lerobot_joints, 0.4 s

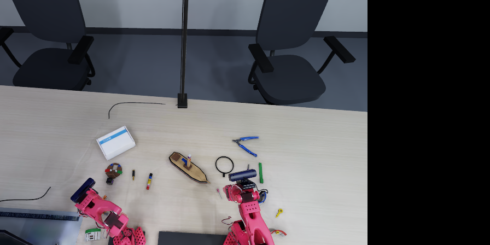R joints -15 -54 49 67 91, 158 -146 95, 46 11 -88, 23 -97 0, 18. L joints -61 -20 47 63 98, 61 315 30, -2 0 -100, 92 -39 -2, 5. Camera -105 24 878, 57 0 -82, 4 -100 3
{"right_j1.pos": -14.6, "right_j2.pos": -54.4, "right_j3.pos": 49.4, "right_j4.pos": 66.7, "right_j5.pos": 91.3, "right_grip.pos": 16, "left_j1.pos": -61.3, "left_j2.pos": -19.8, "left_j3.pos": 47.5, "left_j4.pos": 62.5, "left_j5.pos": 98.2, "left_grip.pos": 4}

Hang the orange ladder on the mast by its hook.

{"right_j1.pos": -14.6, "right_j2.pos": -54.4, "right_j3.pos": 49.4, "right_j4.pos": 66.7, "right_j5.pos": 91.3, "right_grip.pos": 16, "left_j1.pos": -57.4, "left_j2.pos": -40.2, "left_j3.pos": 49.8, "left_j4.pos": 76.3, "left_j5.pos": 94.9, "left_grip.pos": 0}
